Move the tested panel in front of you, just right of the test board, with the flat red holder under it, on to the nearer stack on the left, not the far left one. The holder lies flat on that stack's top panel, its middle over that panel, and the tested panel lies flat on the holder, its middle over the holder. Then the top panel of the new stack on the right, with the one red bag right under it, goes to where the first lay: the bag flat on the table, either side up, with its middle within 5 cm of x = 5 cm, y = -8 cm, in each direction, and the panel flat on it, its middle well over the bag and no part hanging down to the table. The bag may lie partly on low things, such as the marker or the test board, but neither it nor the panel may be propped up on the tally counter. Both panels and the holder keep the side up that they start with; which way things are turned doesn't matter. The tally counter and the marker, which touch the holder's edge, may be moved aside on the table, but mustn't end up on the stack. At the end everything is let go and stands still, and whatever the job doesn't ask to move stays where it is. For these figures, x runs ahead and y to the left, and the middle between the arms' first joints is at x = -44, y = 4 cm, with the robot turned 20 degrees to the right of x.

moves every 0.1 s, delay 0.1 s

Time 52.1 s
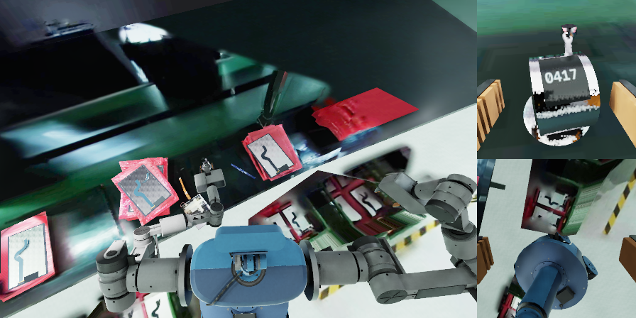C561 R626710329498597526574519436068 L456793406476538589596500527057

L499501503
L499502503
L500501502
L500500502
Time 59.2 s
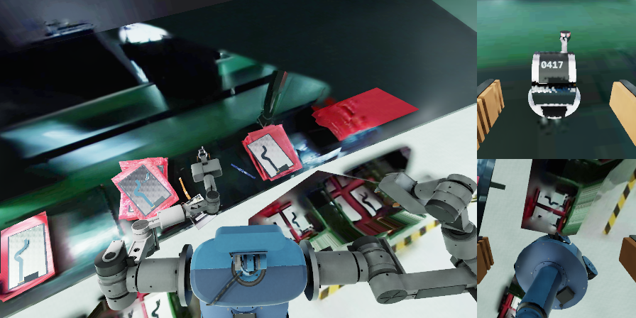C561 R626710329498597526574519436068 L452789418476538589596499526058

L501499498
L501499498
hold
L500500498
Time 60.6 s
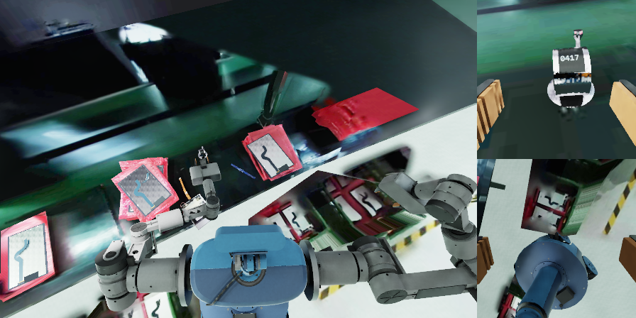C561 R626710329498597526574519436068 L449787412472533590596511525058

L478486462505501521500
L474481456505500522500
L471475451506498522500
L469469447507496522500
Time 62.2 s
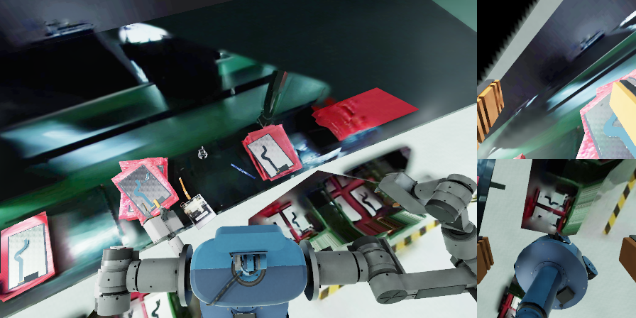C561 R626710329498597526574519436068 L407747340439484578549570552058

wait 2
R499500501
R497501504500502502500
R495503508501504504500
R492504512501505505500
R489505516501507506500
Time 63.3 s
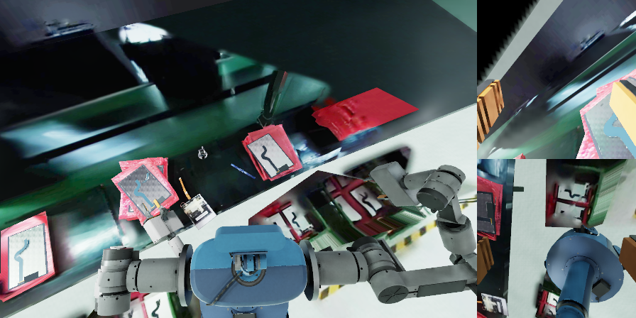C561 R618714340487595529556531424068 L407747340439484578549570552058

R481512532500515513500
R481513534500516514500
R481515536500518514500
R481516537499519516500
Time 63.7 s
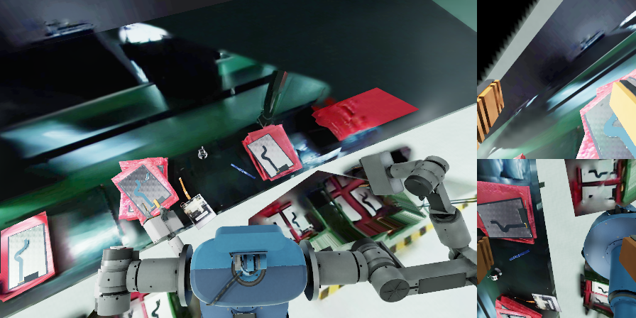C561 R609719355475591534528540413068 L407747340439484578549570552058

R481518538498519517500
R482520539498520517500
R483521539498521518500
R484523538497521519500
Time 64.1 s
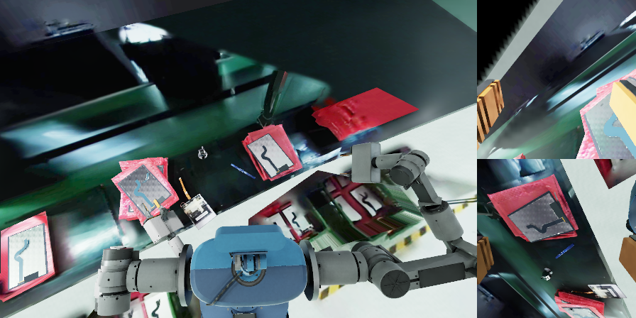C561 R600727371464584541488539409068 L407747340439484578549570553058

R486524539497521520500
R488526537497521520500
R489528534496521520500
R490529532496521520500
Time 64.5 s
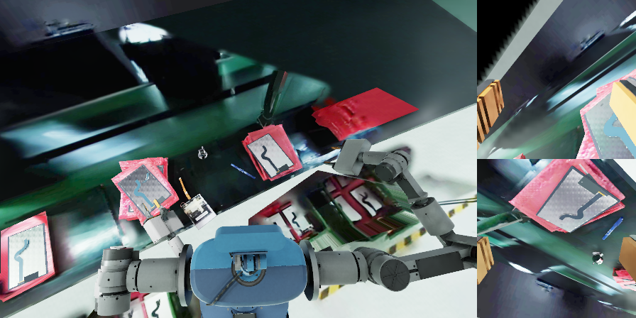C561 R594737388455574550449524418068 L407747340439484578549570553058

R491528530496521521500
R493530526495520522500
R494531522495519522500
R496530518495518522500
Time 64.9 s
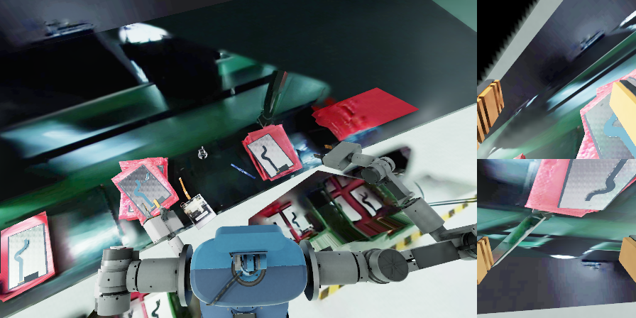C561 R590749400450563560421496439068 L407747340439484578549570553058

R497530514495517522500
R497528510496516522500
R497529506495515523500
R498527502495514523500
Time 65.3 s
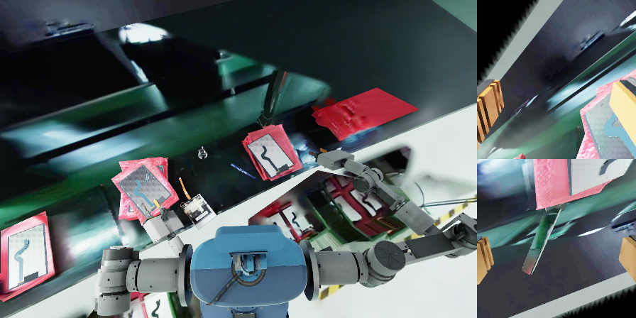C561 R589761407448550569415463463068 L407747340439484578549570553058

R499526499496513522500
R499525495495512522500
R499521492495511522500
R500520489495510521500
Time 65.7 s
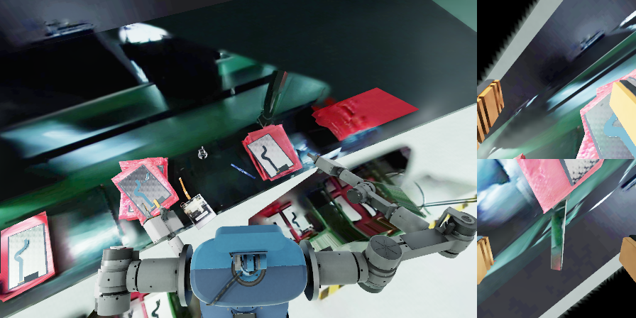C561 R588769406447539575425437480068 L407747340439484578549570553058

R500517487496508521500
R500515486497507520500
R500515483496506519500
R501511483496506518500
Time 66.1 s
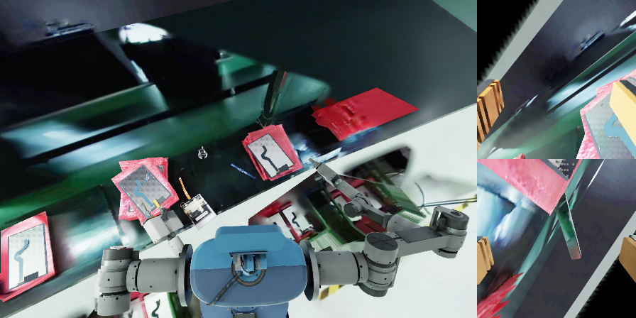C561 R589777401447527580451413497068 L407747340439484578549570553058

R501509483497505517500
R501508484497504516500
R500506484497503514500
R501505485498503513500
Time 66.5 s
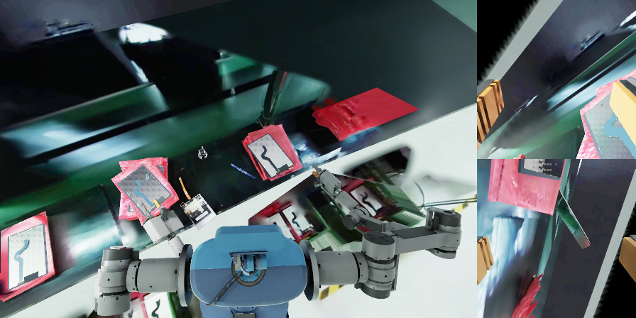C561 R590781394447518583475403505068 L407747340439484578549570553058

R501504487498503511500
R500502489498502509500
R501502491499501507500
R501502493499501505500
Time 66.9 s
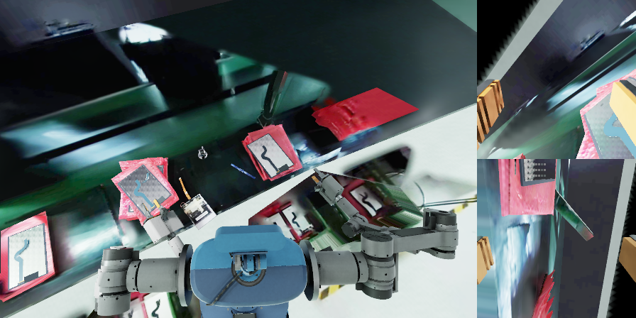C561 R591782389448512585490401509068 L407747340439484578549570553058

R500501496499500503500
hold
hold
hold
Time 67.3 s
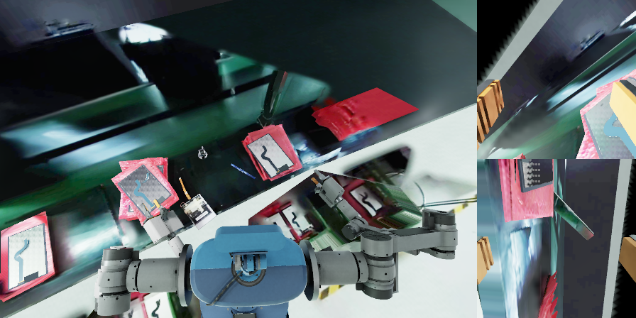C561 R590782387448511584494401510068 L407747340439484578549570553058

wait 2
R500505503
R499519509
R496533515
R491538517
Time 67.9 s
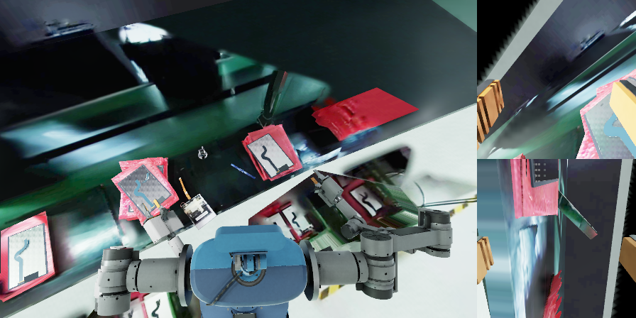C561 R591788390448511585494401510068 L407747340439484578549570553058

R488534514
R490523509
R495508503
hold
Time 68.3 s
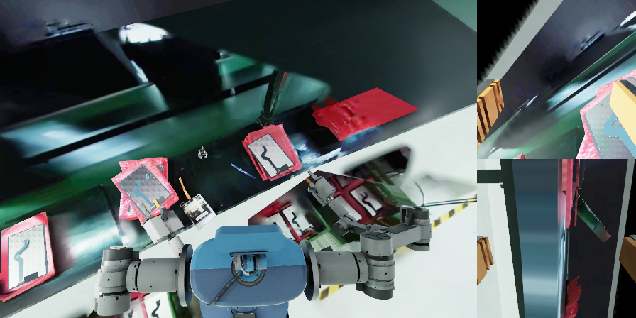C561 R587800395448511585494401510068 L407747340439484578549570553058

hold
hold
hold
R501499503500500500460
R502497505500501500460
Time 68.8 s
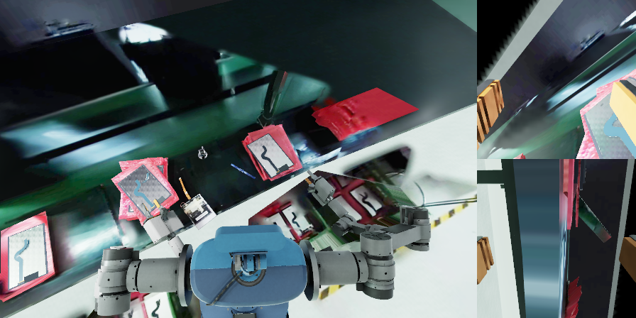C561 R587800395448511585494401510068 L407747340439484578549570553058

R502497505500500500460
R502497505500500500468
R501496505501500500493
R502496505
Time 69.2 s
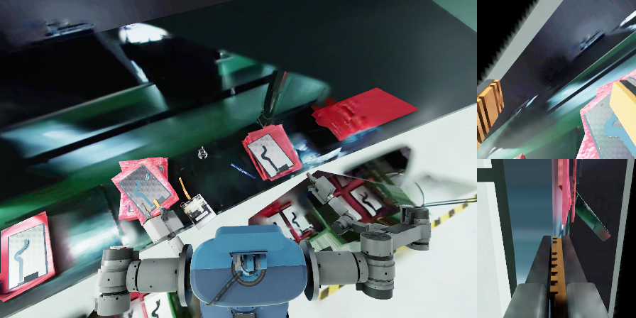C561 R588799397448511585495401510000 L407747340439484578549570553058

R502497506
R502497506
R502496505
R502496505
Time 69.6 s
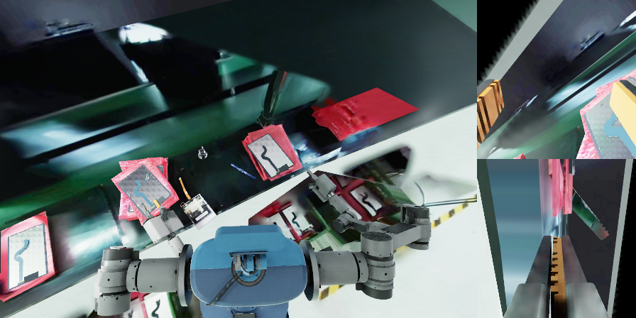C561 R589797400448510585495401509000 L407747340439484578549570553058

R502497506
R502497506
R500497507
R498498509
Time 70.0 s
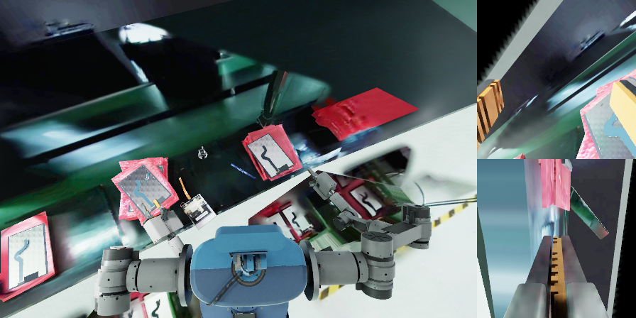C561 R589796402448511585495401509000 L407747340439484578549570553058

R495500509
R494501509
R497500506
R497500505
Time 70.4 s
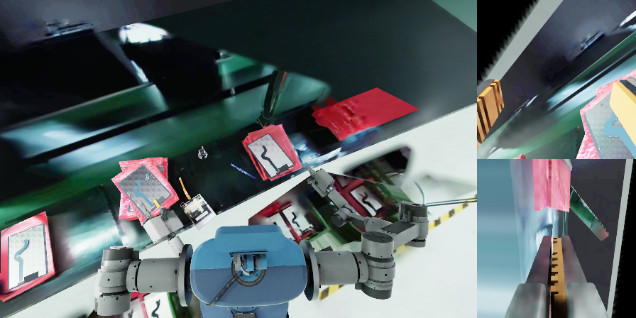C561 R588796406448510585495401509000 L407747340439484578549570553058

R496500506
R496500506
R496501505
R497501505
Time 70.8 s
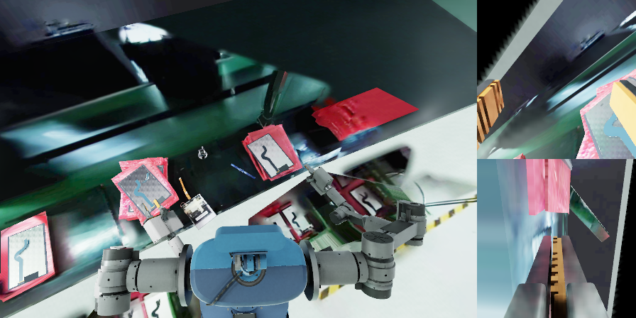C561 R586796408448510585495401509000 L407747340439484578549570553058

R497500505
R497500504
R498500502
R498500501
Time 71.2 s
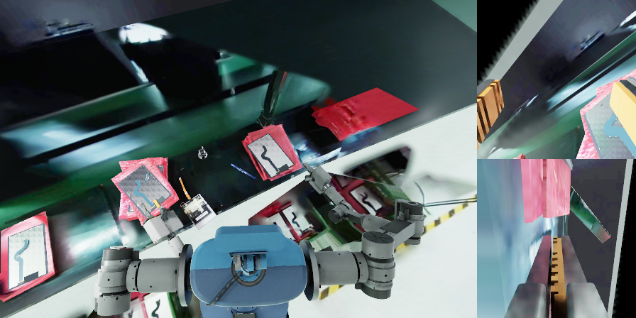C561 R585796410448510585495401509000 L407747340439484578549570553058

R497500501
R497500501
R497500501
R497500501
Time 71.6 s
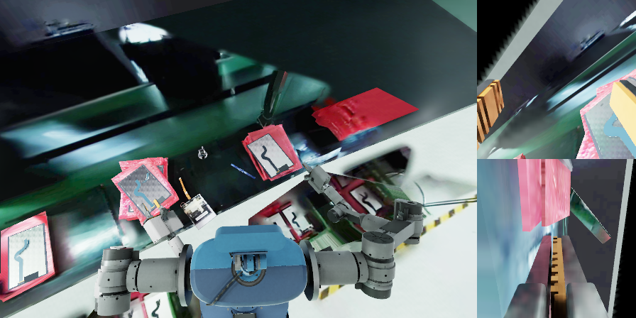C561 R584796410448510585495401509000 L407747340439484578549570553058

hold
R499500500
R498500499
R498500499
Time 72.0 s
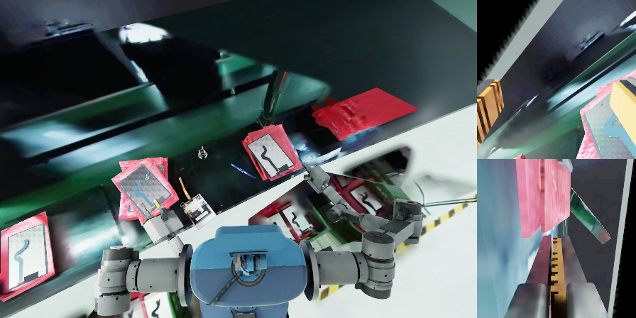C561 R583796410448511585495401509000 L407747340439484578549570553058

R498500499
R498500499
R498501498
R498500498
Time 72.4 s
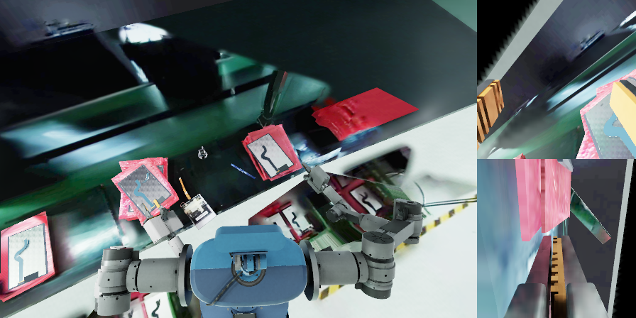C561 R583796410448511585495401509000 L407747340439484578549570553058

R498500499
R498500499
hold
hold
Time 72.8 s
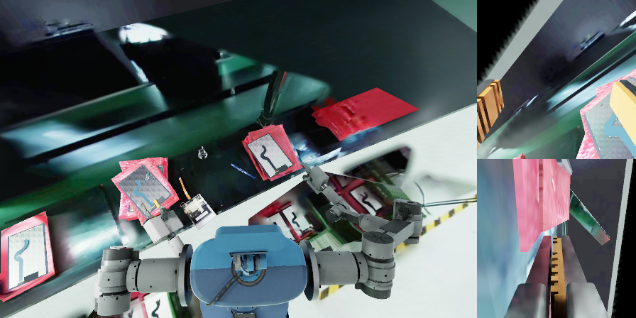C561 R582796410448510585495401509000 L407747340439484578549570553058

hold
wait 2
R496500497
R492500494
R491500493
